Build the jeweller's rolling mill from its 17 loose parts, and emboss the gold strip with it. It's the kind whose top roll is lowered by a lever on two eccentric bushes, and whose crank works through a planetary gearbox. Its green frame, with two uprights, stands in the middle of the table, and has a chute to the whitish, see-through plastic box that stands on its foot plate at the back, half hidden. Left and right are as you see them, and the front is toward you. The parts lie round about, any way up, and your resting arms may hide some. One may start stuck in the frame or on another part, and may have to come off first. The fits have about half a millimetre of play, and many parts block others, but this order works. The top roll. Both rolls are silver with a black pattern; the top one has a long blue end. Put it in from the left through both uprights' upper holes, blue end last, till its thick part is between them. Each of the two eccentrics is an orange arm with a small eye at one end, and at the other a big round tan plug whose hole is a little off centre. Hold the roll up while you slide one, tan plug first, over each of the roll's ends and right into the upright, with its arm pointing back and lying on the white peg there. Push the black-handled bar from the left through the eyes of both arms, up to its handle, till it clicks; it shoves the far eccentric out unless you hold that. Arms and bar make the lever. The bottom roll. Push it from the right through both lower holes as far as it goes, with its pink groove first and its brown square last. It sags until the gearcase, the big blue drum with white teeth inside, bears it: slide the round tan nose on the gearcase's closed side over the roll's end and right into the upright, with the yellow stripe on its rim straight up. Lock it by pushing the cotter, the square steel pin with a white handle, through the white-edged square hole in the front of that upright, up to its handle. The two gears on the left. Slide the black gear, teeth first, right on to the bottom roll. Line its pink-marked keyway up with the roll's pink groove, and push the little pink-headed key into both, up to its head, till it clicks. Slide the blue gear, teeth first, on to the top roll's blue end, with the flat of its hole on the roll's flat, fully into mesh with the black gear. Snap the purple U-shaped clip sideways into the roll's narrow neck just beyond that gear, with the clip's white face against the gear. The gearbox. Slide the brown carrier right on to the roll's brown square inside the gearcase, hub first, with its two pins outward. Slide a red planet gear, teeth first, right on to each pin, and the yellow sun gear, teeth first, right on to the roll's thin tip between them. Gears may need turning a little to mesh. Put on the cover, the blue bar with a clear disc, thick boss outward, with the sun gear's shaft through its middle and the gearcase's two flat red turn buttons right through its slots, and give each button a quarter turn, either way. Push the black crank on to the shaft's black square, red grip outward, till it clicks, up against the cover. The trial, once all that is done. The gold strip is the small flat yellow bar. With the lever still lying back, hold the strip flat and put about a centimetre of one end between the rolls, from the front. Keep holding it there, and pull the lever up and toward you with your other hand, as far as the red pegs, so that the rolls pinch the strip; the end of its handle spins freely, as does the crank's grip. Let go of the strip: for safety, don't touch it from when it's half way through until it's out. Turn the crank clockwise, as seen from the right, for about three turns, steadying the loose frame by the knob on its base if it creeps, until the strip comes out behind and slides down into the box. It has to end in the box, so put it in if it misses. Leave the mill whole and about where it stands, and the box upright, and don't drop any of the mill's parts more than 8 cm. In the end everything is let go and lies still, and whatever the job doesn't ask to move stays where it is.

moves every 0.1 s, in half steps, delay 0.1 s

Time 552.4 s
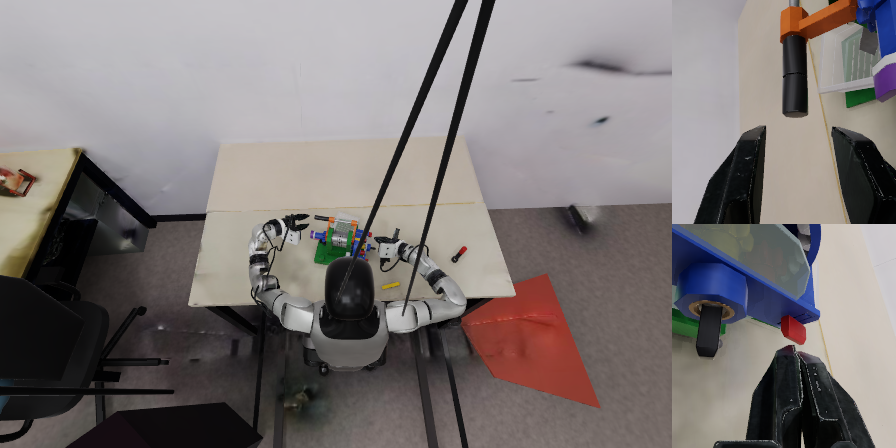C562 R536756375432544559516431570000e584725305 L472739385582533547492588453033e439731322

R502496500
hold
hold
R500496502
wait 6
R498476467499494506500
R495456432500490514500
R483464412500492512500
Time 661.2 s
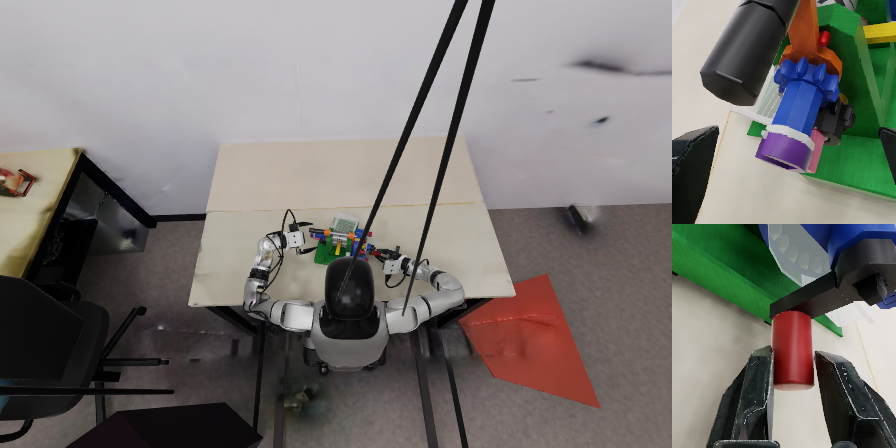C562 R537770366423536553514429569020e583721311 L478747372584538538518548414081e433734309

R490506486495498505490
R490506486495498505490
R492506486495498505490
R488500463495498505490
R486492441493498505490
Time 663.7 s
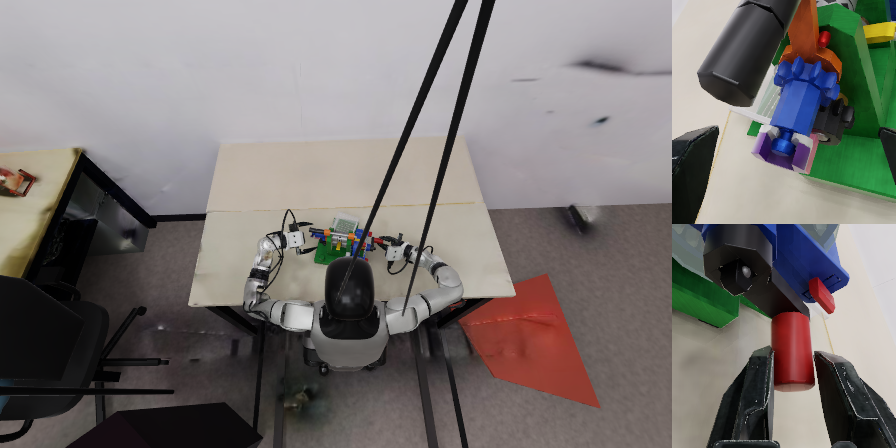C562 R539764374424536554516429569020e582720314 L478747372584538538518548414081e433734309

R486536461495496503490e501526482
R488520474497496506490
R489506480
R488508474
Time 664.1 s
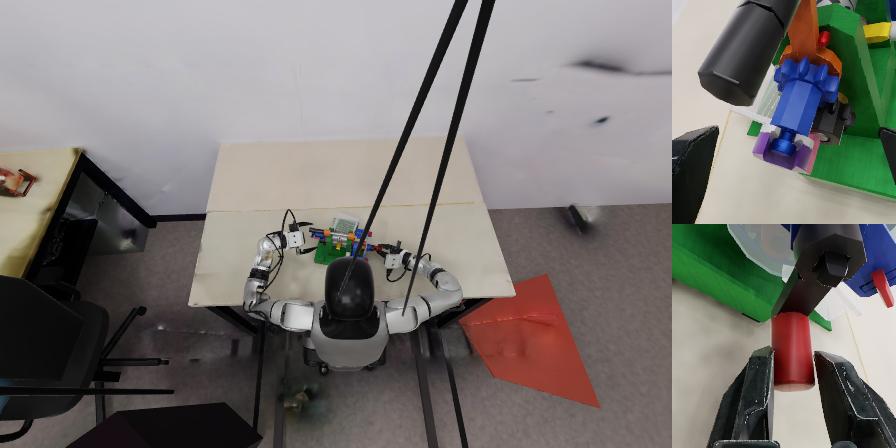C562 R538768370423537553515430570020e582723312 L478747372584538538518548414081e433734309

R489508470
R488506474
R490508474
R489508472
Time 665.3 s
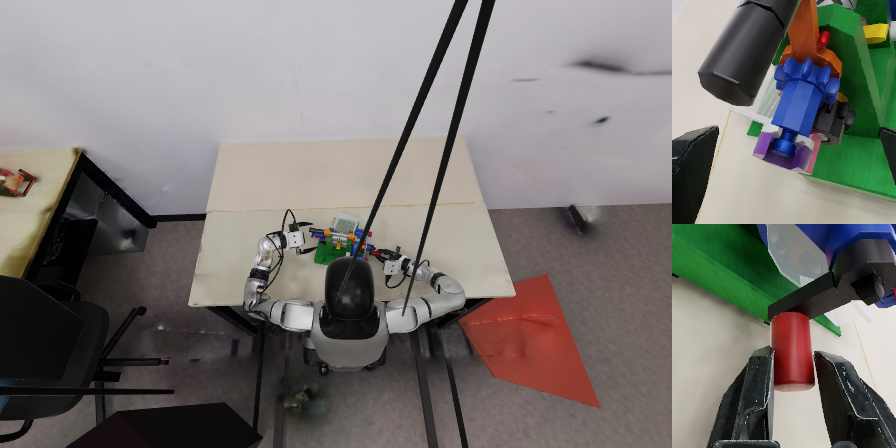C562 R537770366423536554515429569020e583723309 L478747372584538538518548414081e433734309

R492506486495498505490
R492506486495498505490
R492506486495498505490
R492506486495498505490
R492506486495498503490
R492506486495498503490
R492506486495498505490
R492506486495498505490
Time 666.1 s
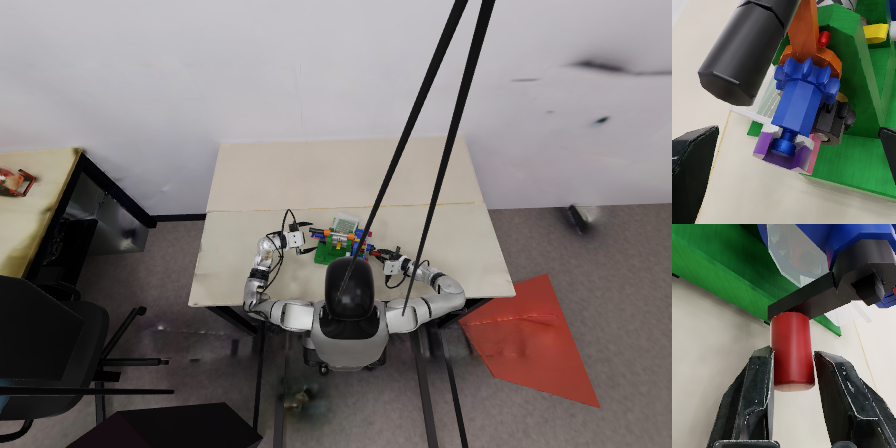C562 R537770366423536554515429569020e583723309 L478747372584538538518548414081e433734309

R492506486495498505490
R492506486495498505490
R492506486495498505490
R492506486495498505490
R492506486495498503490
R492506486495498505490
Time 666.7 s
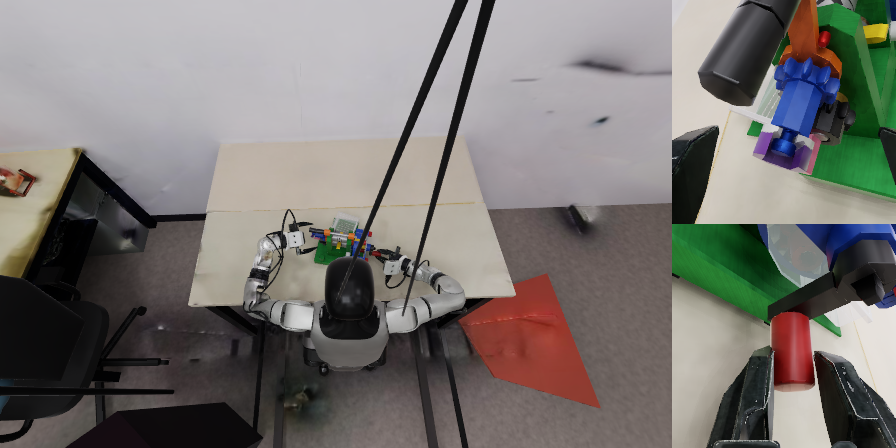C562 R537770365423535553515429569020e583723309 L478747372584538538518548414081e433734309

R492504488495498503490
R494504489495498503490
R492504488495498503490
R492504488495498503490
R489498468495498503490
R485492445495498503490
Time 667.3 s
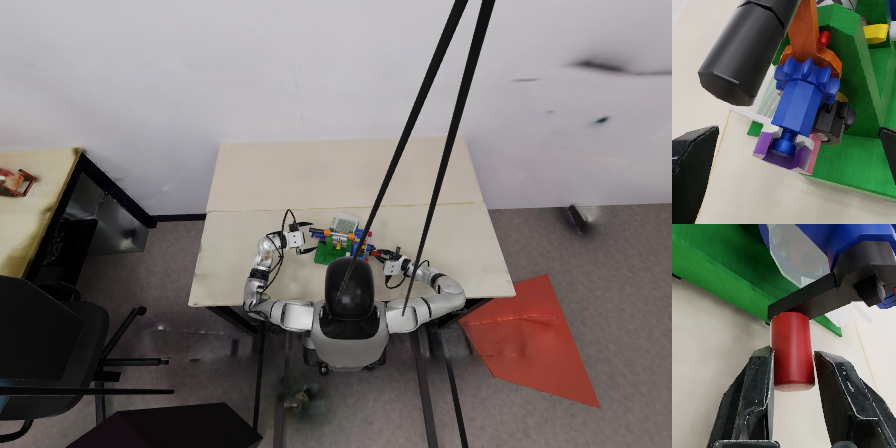C562 R537770364423536553515429569020e584721308 L478747372584538538518548414081e433734309

R479476435495496503490
R480466442
R479454454497496504490
R482446464497498506490
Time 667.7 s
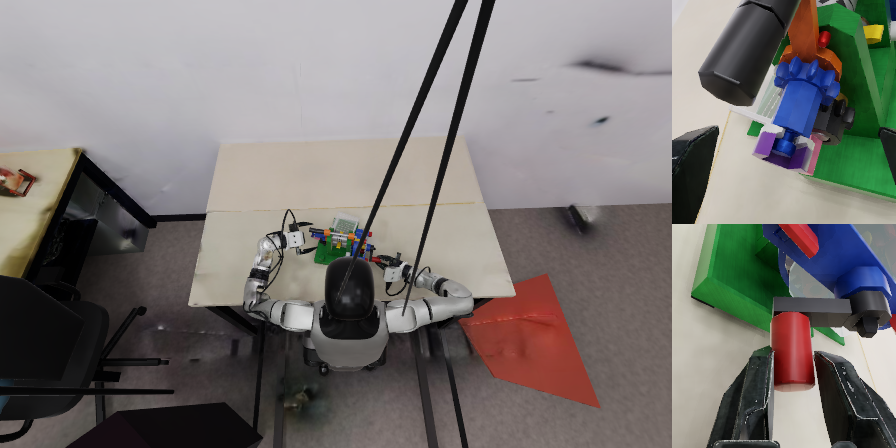C562 R536764356424537553514429569020e586715303 L478747372584538538518548414081e433734309

R485440481495498507490
R487438494495498507490
R490442512495496507490
R494448525497496508490
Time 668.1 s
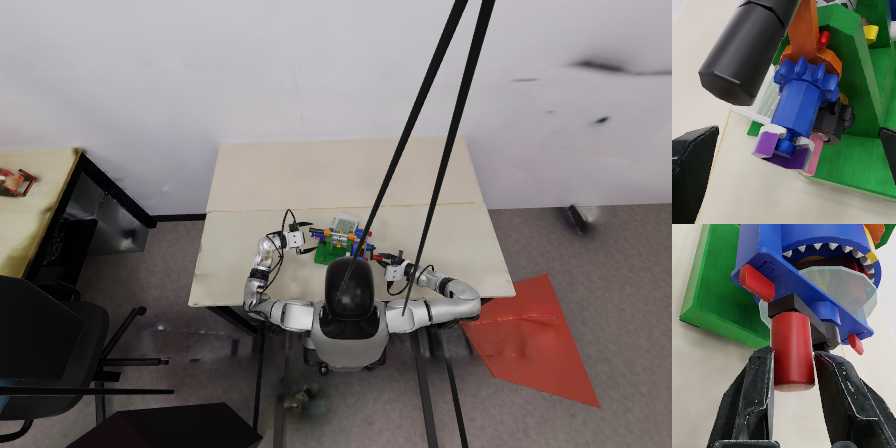C562 R536754356424538553513429569020e587708301 L478747372584538538518548414081e433734309

R497460540496498510490
R499466551498498510490
R500486557499500508490
R501506553497498506490
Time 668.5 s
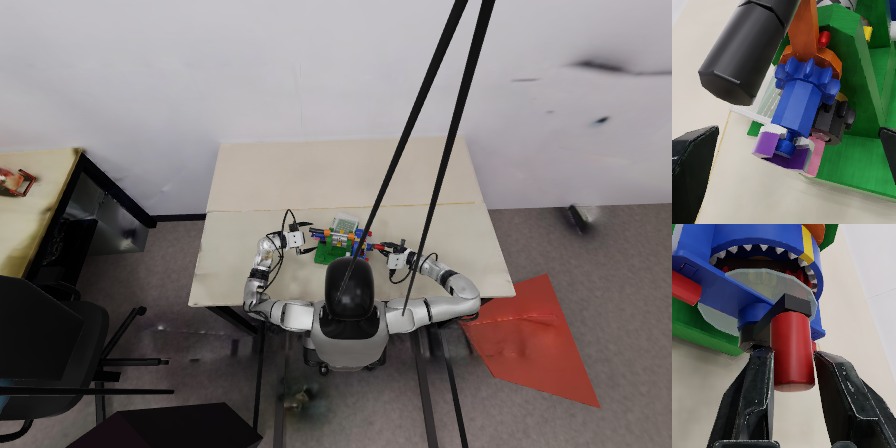C562 R538749366424537554515429569020e586708304 L478747372584538538518548414081e433734309

R500526545497496506490
R501538539497496506490
R500550524497496506490
R498556514
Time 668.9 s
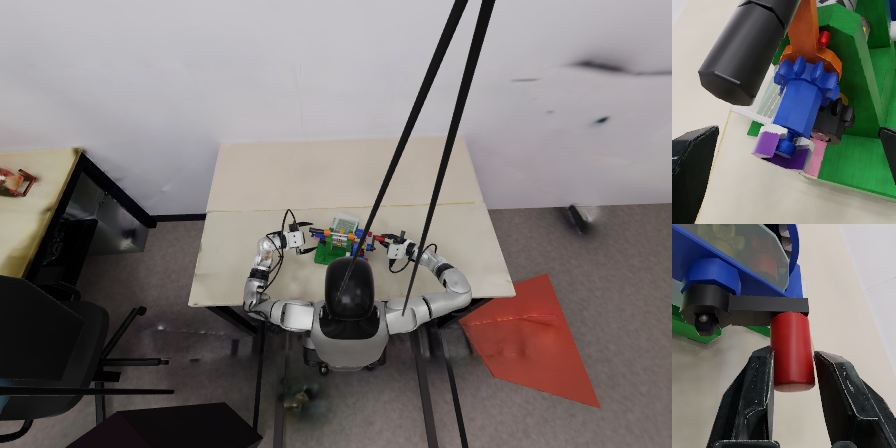C562 R539755375424536554516430569020e584716310 L478747372584538538518548414081e433734309

R491560494497494504490
R491564482
R490556466
R488552453
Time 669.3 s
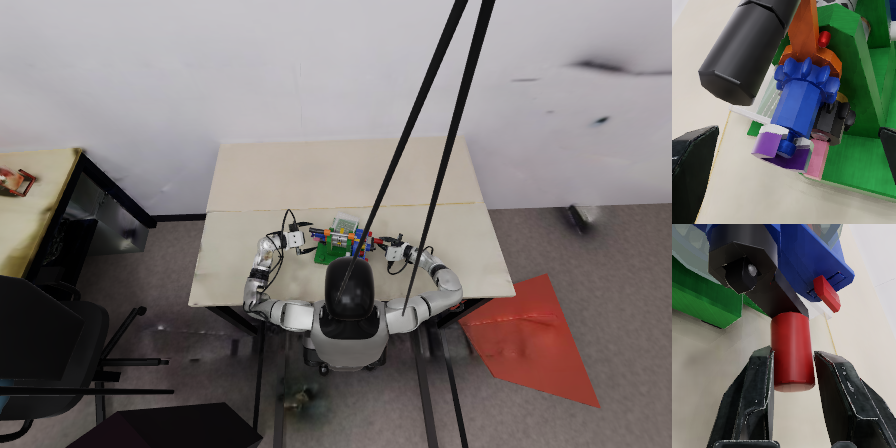C562 R539765374423536553516430570020e582723312 L478747372584538538518548414081e433734309

R483536442
R482524438
R479506433
R481494432
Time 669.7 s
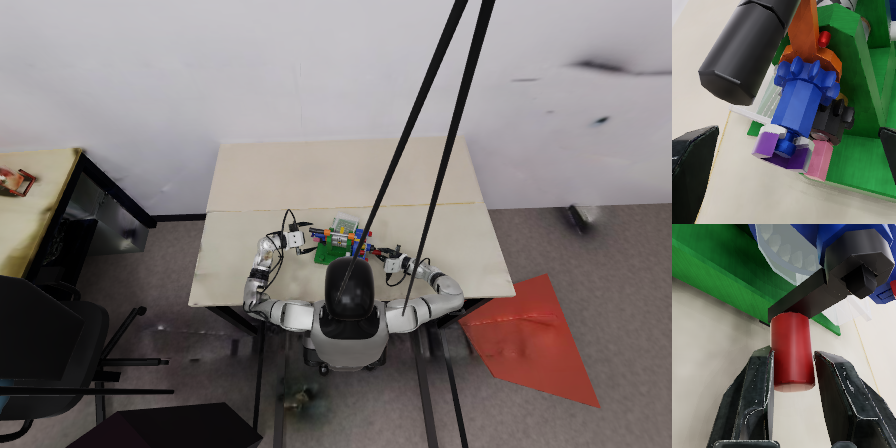C562 R537770366423536553516430570020e583723308 L478747372584538538518548414081e433734309

R482478436
R481466442
R483454455
R482444464495498503490
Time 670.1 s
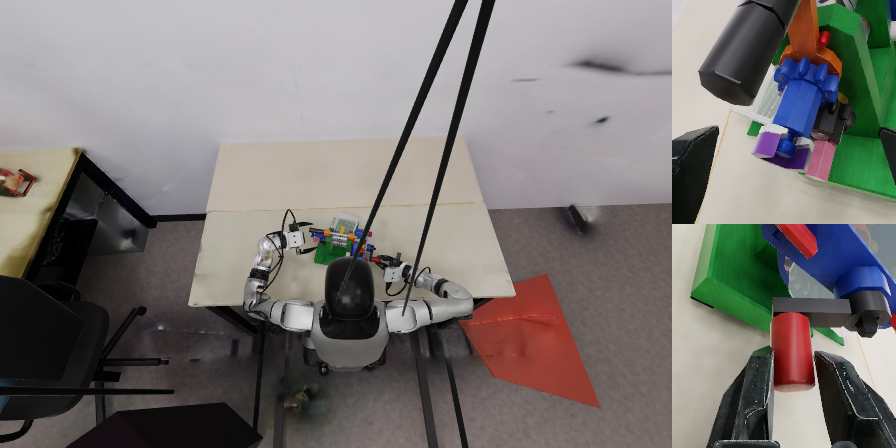C562 R536765357424536553515429569020e586717303 L478747372584538538518548414081e433734309

R485440481495498505490
R487440494495498507490e503466484
R492444513495496507490
R493446527497496508490
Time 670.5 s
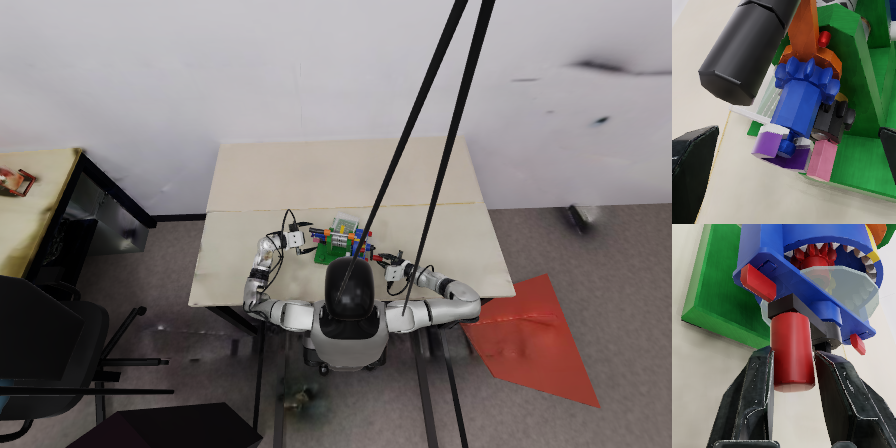C562 R536755356424538553514430570020e588709300 L478747372584538538518548414081e433734309

R499456542499498508490
R499464551500498510490
R501488555499500508490
R501506551497498506490
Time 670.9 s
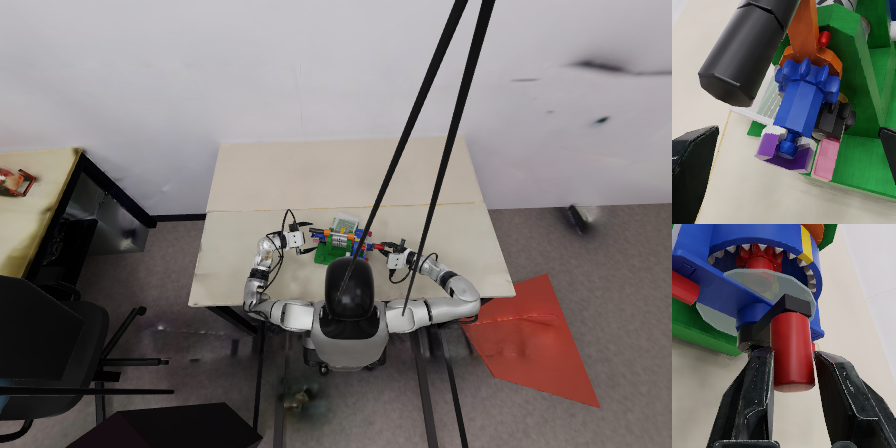C562 R538749366424537554515429569020e587710303 L478747372584538538518548414081e433734309

R500526545497496506490
R500538538497496506490
R498548526497496506490
R496554513497494504490
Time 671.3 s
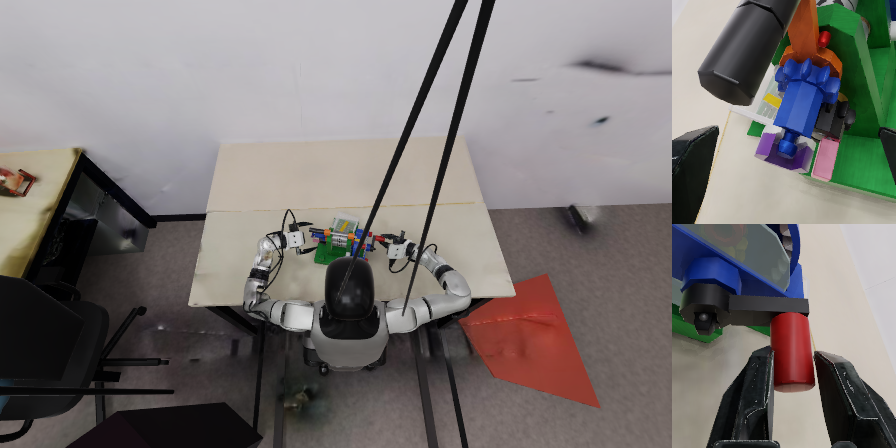C562 R539755375424536554517430570020e584718309 L478747372584538538518548414081e433734309

R492558497
R491560484
R489550470
R486542463
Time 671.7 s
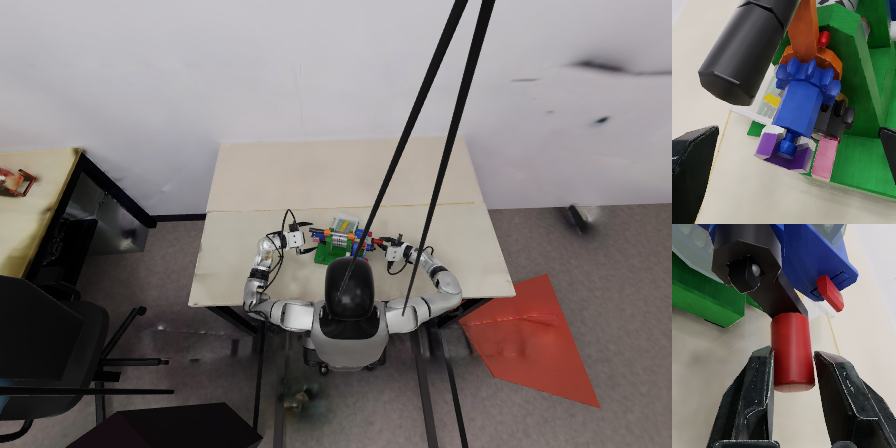C562 R538765374423537553515431571020e582725311 L478747372584538538518548414081e433734309

R488528465
R488516476
R488510476
R488508476
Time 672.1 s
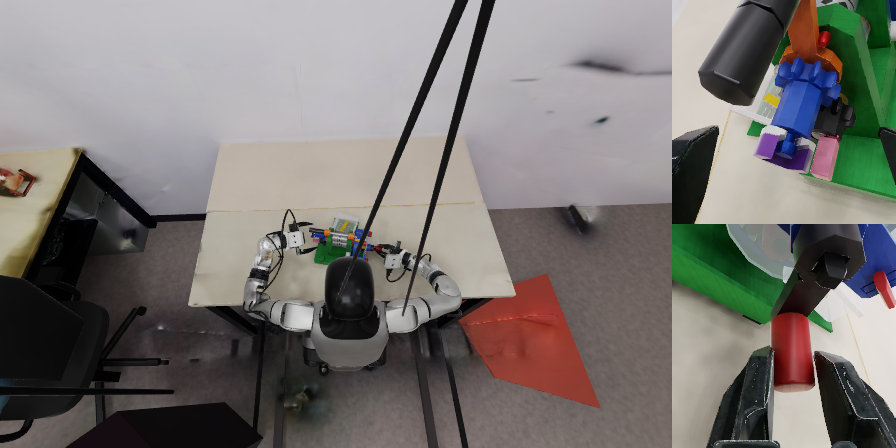C562 R538769370423536553515430570020e582726309 L478747372584538538518548414081e433734309

R488508474
R490506474
R488506474
R488506474
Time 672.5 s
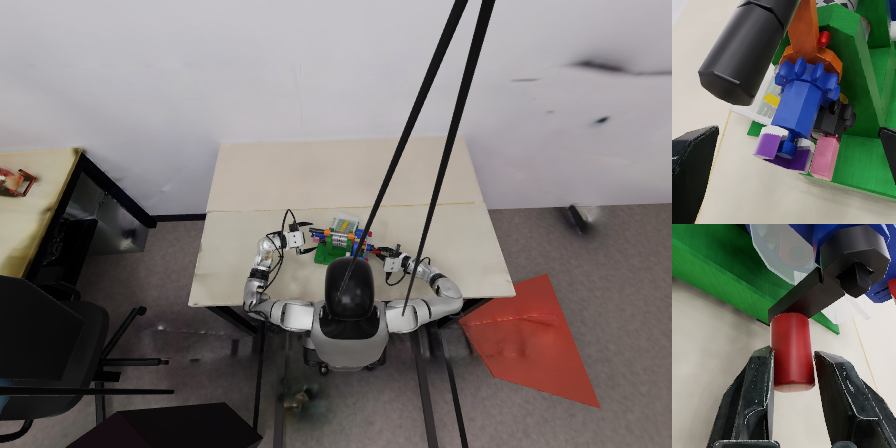C562 R537770367423536553515430570020e583726307 L478747372584538538518548414081e433734309

R488506476
R489504480
R491504484
R490504486
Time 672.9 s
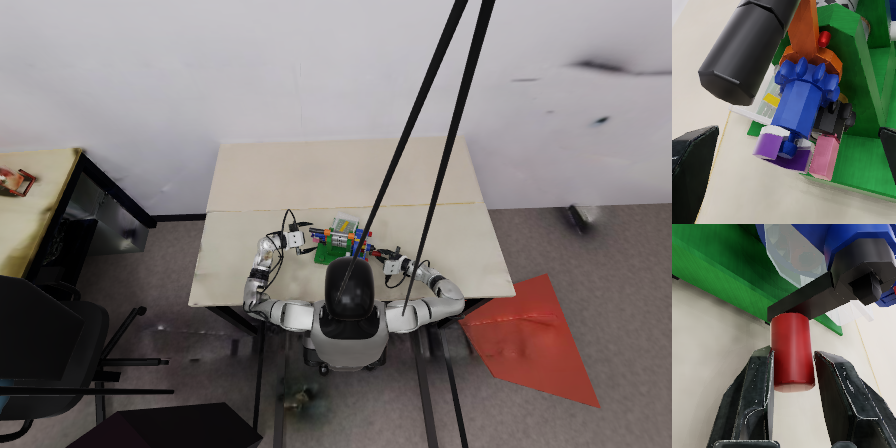C562 R537770366423536553516430569020e583726306 L478747372584538538518548414081e433734309

R492504486
R492504486
R490504488
R492504488
R490504486
R490504486
R490504488
R492504488
R492504488
R492504486
R490504488
R490504488
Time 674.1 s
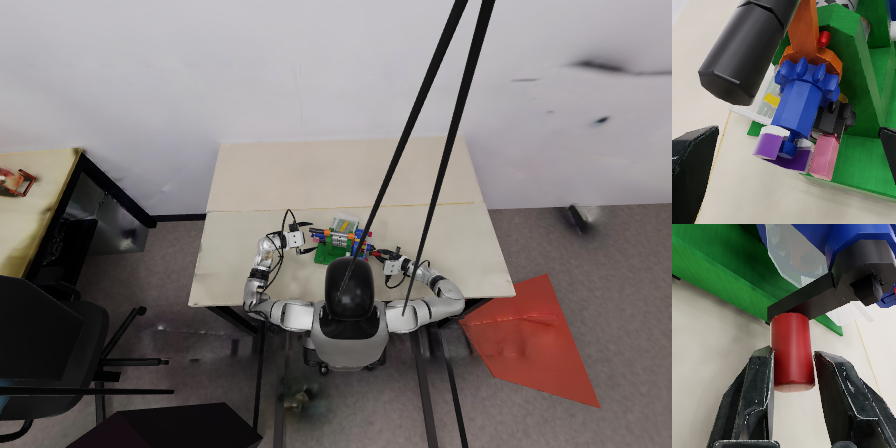C562 R537770365423536553516430569020e583726306 L478747372584538538518548414081e433734309

R492504488
R492504488
R490504488
R490504488
R492504488
R492504488
R490504488
R490504488
R492504488
R492504488
R490504488497498504526
R492504488497498504526
R492502488497498504521
R493502491
R493502491
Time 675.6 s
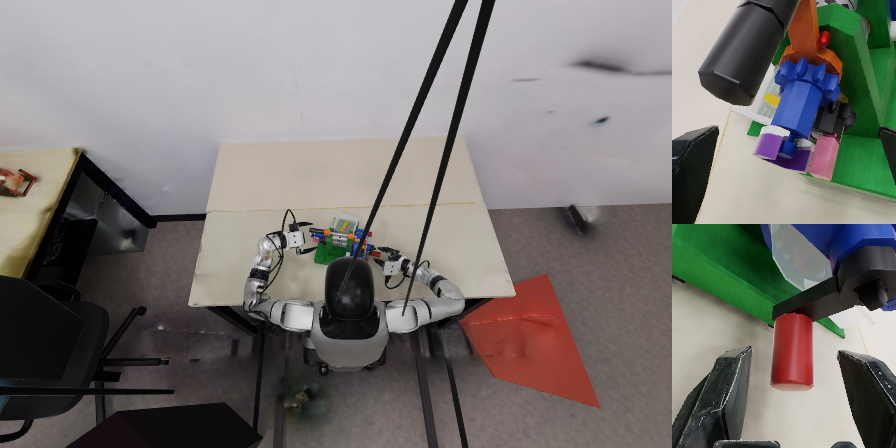C562 R536770365423535553515430570045e583726306 L478747372584538538518548414081e433734309

R497504491
R497504491
R516496480 L493490507487496492500
R534486469 L485482514474490485500
R543480461 L481478519463486479500
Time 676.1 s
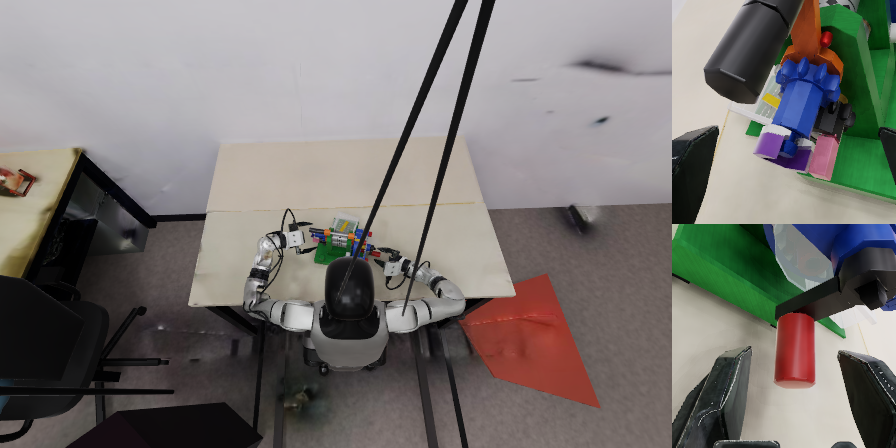C562 R539770363423537552514430570045e584724305 L477746373585537538521542412081e433733310

R541474460 L481480519459486479500
R541472460499500506500 L481488517459486477500
R545472463 L481496515459488479500
R529482474 L488502508472492485500
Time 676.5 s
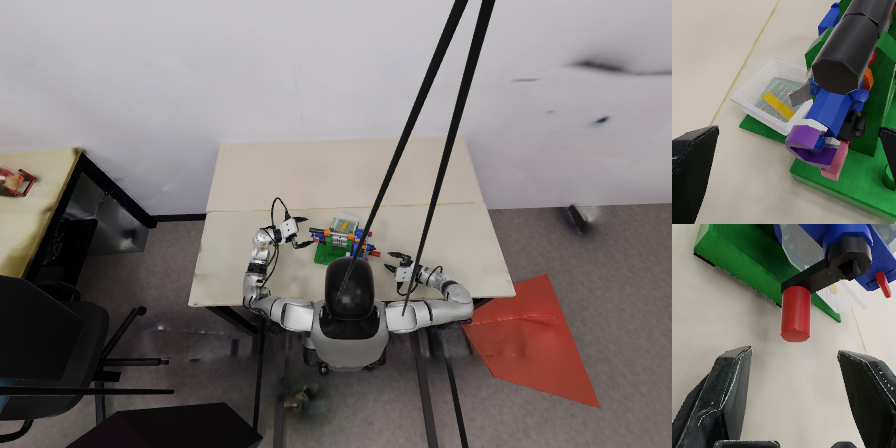C562 R547766357423537552514430570045e586719301 L474743376586536537532521407081e433731313

R510490488 L488504508472492485500
R501498494 L486506510469490482500
R503500494 L484504511463488477500
R503500494 L484502511462488475500
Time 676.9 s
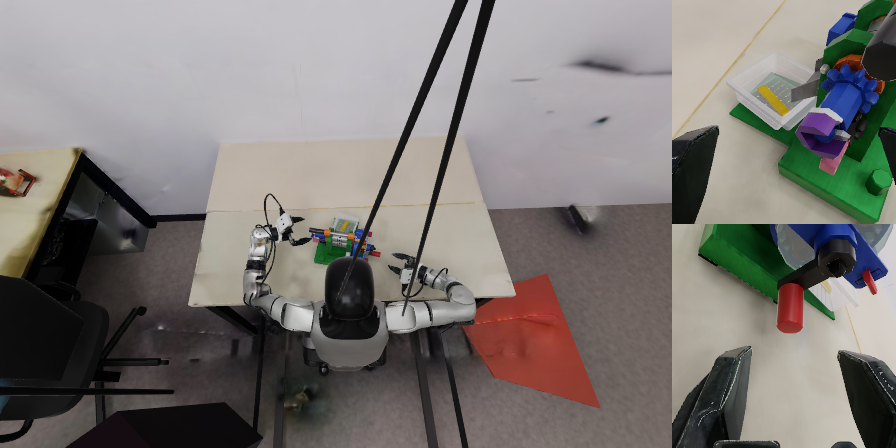C562 R549764355422535552515430570045e587717300 L471743378587534537540497408081e434730316

R503502494 L486502510462488473500
R503502496 L486502512462488471500
R503502494 L486508510464488472500
R503502494 L486510510470488475500
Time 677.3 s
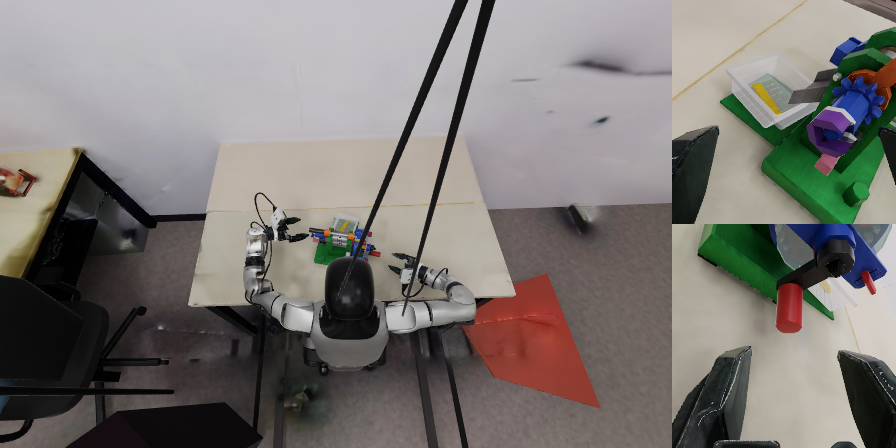C562 R549764355422535552515430570045e587717300 L468743379588529537544475414081e435729318

R501502494 L491510507477490480500
R501502494 L493508505483494483500
R503502494 L495506505485494483500
R503502494 L493510507483494483500
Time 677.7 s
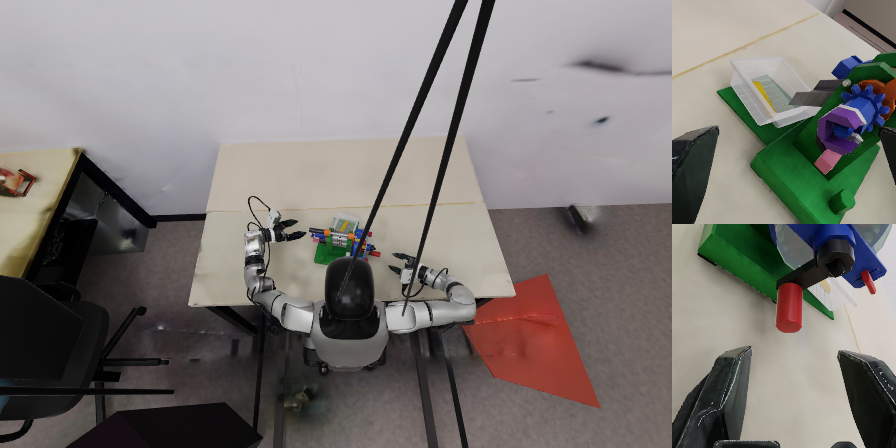C562 R549764355422535552515430569045e587717300 L466745380589524540546458422081e436729320

R501502494 L495510507483494483500
R501502494 L499506504490496490500
R503502494 L502504500495500495500
R503502494 L504500499e498492502
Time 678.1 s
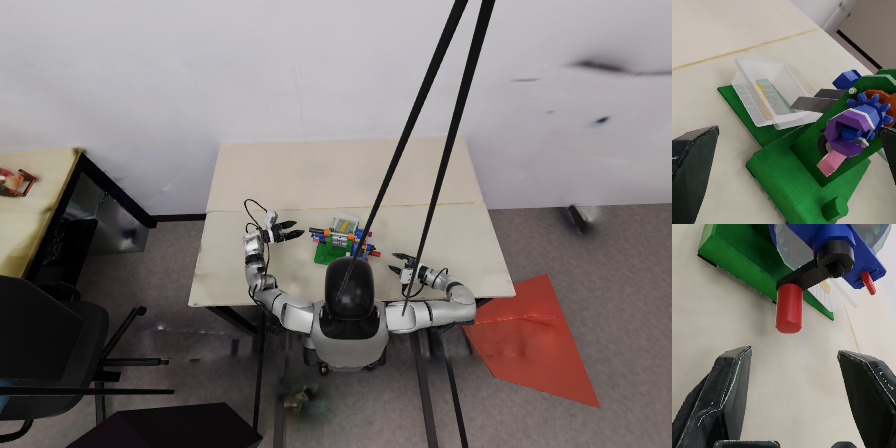C562 R549764355422535552515430570045e587717300 L464746381589520542546448428081e437728322

R503502494
R503502494 L504500501
R503502494 L504498503
R503502494 L502496502
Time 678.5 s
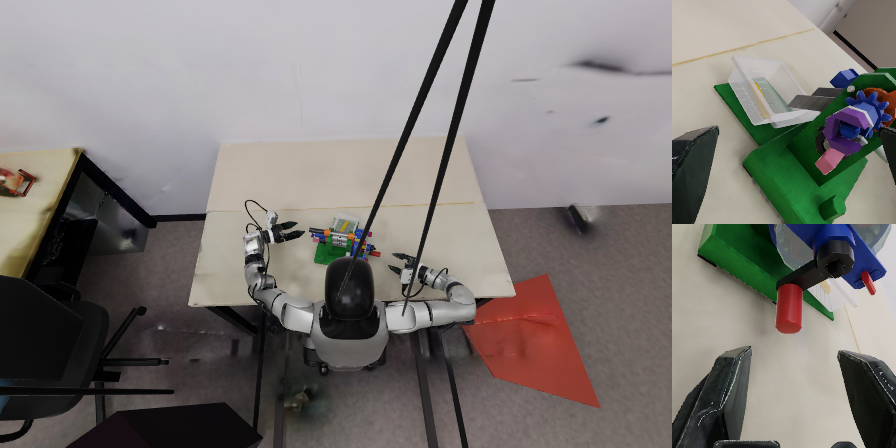C562 R549764355422535552515430569045e587717299 L465747381589519541545447428081e437728322

R503502494 L504496501
L502496500
L502496500
hold
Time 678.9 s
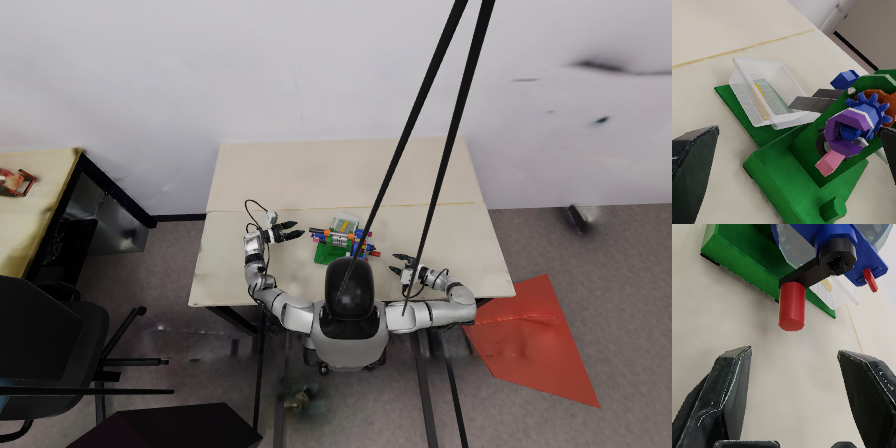C562 R549764355422535552516430570045e587717299 L465747381589519541545447428081e437728322

hold
hold
hold
hold
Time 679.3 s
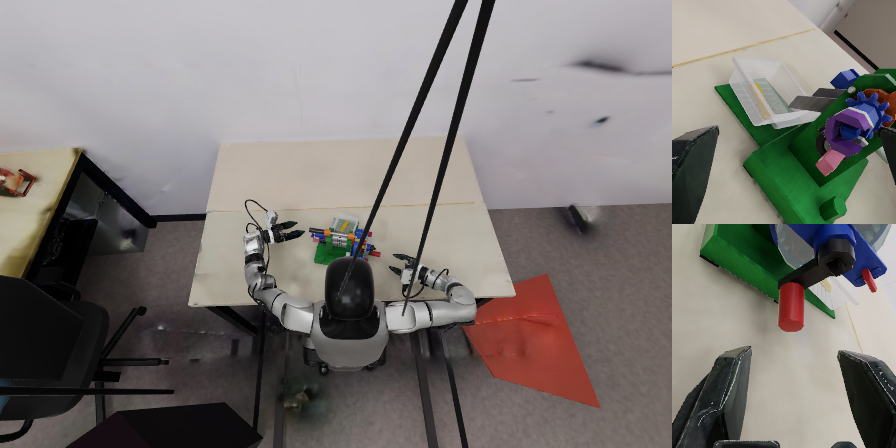C562 R549764355422535552516430570045e587717299 L465747381589520541545447428081e437728322

hold
hold
hold
hold
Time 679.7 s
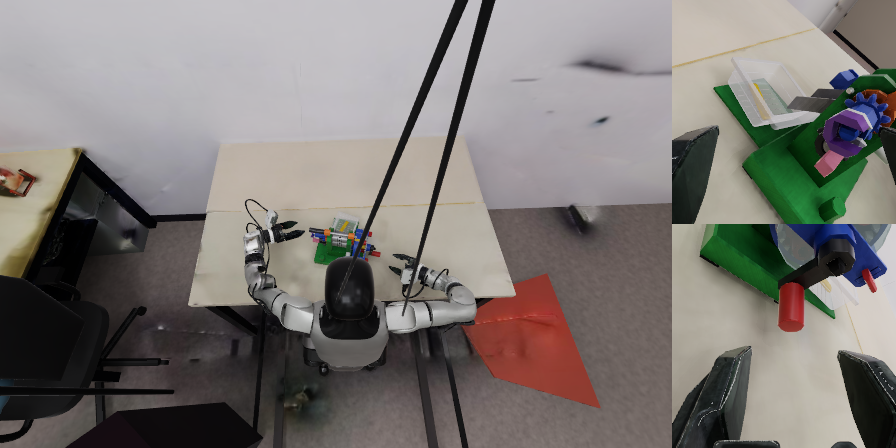C562 R549764355422535552516431570045e587717299 L465746381589519541544448427081e437728322

hold
hold
hold
hold
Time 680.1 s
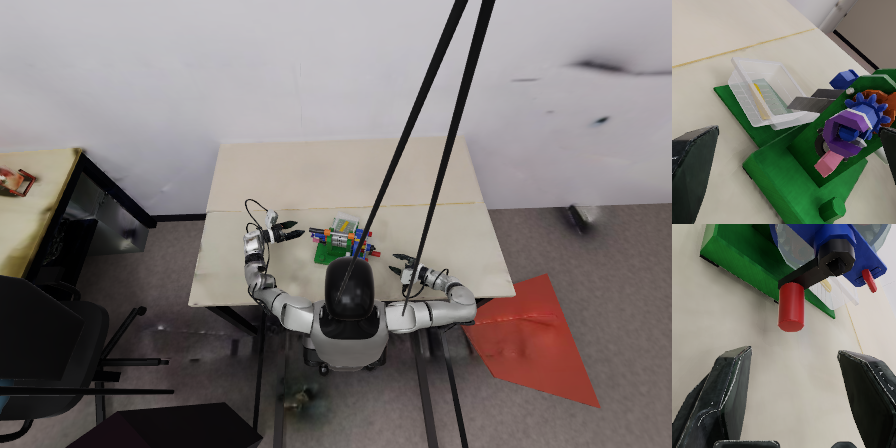C562 R549764355422535552516431570045e587717299 L465746381589519541544448427081e437728322

done
